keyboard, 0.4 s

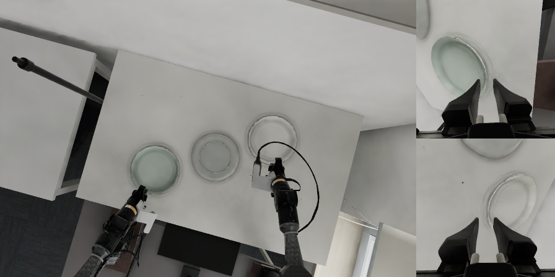R 242 1200 -65, 2 93 36, 5 -36 93, 27. L -243 1222 -156, 15 93 34, -40 37 -84, 25. Camera 1264, 0 100 4, 100 0 0

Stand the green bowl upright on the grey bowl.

R> x2 L> d2 f15 w5
